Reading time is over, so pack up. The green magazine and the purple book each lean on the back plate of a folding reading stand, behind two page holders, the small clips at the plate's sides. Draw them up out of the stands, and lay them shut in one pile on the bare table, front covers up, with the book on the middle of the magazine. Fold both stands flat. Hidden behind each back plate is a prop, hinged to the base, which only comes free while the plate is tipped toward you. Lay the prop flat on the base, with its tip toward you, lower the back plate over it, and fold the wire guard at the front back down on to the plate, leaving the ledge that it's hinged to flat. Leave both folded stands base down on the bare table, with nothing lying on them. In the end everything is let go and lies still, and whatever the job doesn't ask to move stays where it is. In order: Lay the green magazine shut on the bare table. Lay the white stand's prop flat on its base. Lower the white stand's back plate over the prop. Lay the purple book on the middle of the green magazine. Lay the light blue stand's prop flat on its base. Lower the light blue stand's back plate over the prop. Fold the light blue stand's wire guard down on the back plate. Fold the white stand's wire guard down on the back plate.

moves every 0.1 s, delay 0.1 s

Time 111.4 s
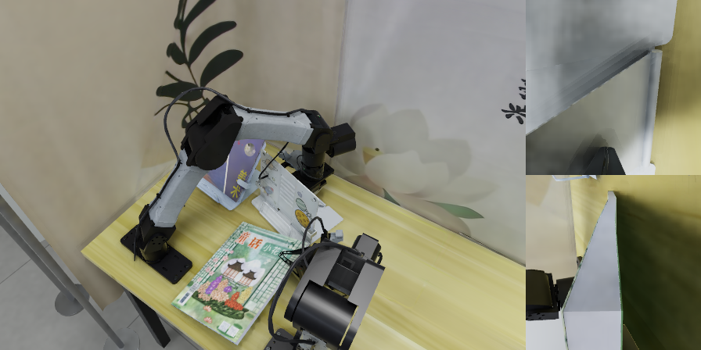C549 R516711372424535555528594479007 L536717418503600502577497563000

R492504493503499509494 L491518497498500505500
R492504493503499509494 L491517497498500505500
R492503493502498509494 L491516497498500505500
R492500492502499509494 L491518497498500505500
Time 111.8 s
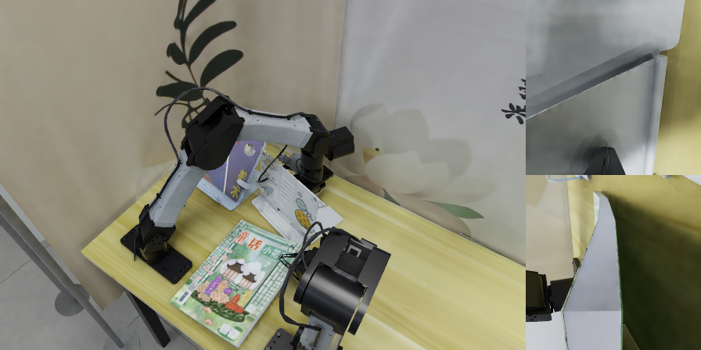C549 R516714372424534555528594481007 L537719418504600502577496563000

R492497492501499508494 L490519497498500506500
R492494492501499508494 L490520497498500506500
R492494492500499508494 L490519497498500506500
R492494491500499509494 L490518496497500506500
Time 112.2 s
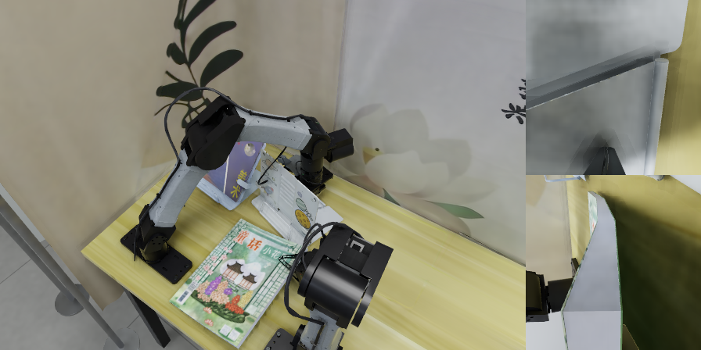C549 R516715373424533556528594482007 L537721418505600502577495563000

R492494491500499509494 L489516496497500507500
R492494492500499508494 L489515496497500507500
R493496493500499507494 L489515496497500507500
R495496496499499505494 L489515496497500507500
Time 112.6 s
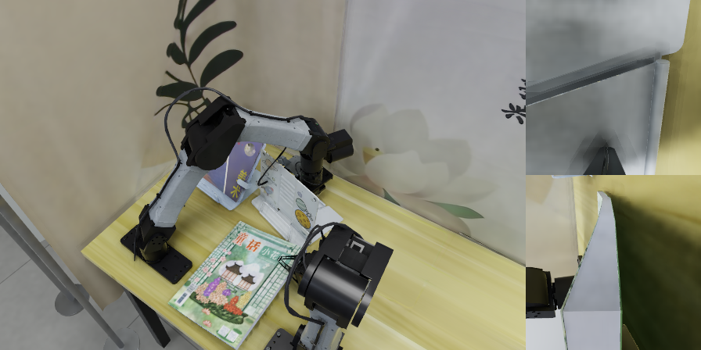C549 R515714371423530556524595482007 L537721418505600502577495563000

R497497498499499503494 L489514496497500507500
R499499498 L490511497498500506500
L492506498499500504500
L492505498499500504500
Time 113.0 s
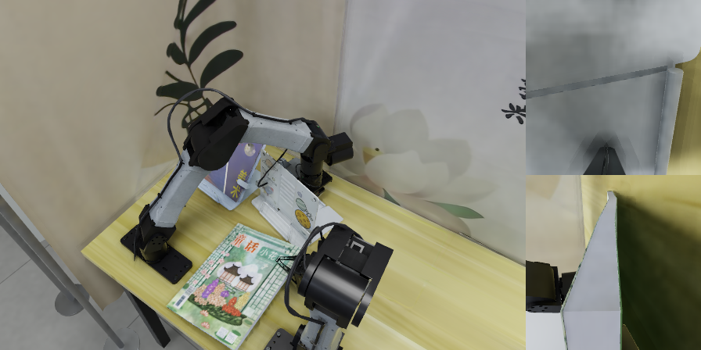C549 R514713370421527555522596484007 L536723418503600501577497563000

L492505498499500504500
L492505498499500504500
L492505498499500504500
L492505498499500504500
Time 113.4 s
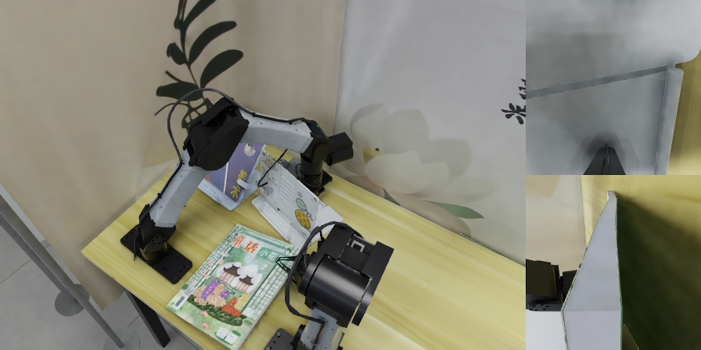C549 R514713370421527555521596483007 L536723418503600501577497563000

L492505498499500504500
L492505498499500504500
L492505498499500504500
L492505498499500504500
R500501501499500497518 L493490499499500503500
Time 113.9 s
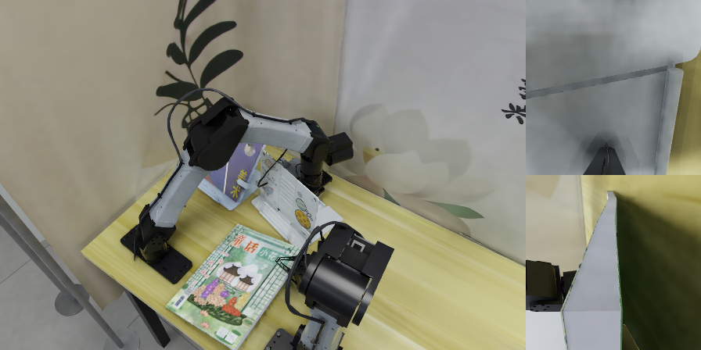C549 R514713370421527555521596483007 L536723418503600501577497563000

R500500501498500496518 L494475500500500502500
R500500501497500493514 L496461501
R501500502498500493500 L504459504502500498500
R500504502496500489511 L507451506504499494500
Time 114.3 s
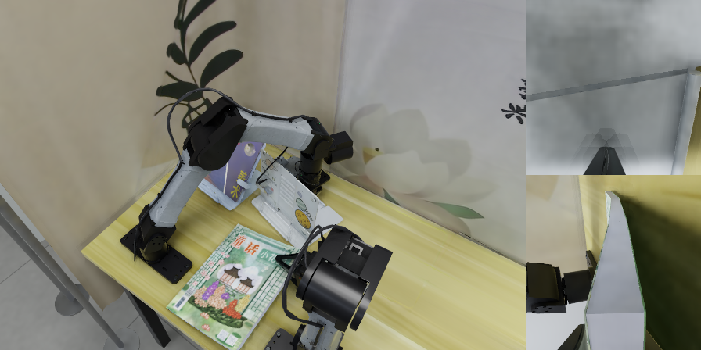C549 R514712370422529555521595479024 L534719417498600500577501563000

R500507502494500487511 L504447506505499494500
R501508501492500484506 L504438507506499492500
R502508501493500486500 L506439508507499490500
R504510501492500486509 L504436509510499488500
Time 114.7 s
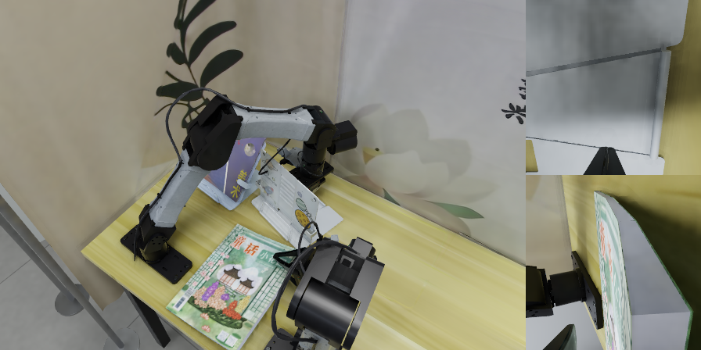C549 R514712370424538552529592475035 L535711418499600500577501563000

R504511500492501485509 L503436509511499487500
R505511500491500483505 L504432511513499485500
R505509501494501485500 L506439510512499485500
R507510500493501485500 L505438511513499484500
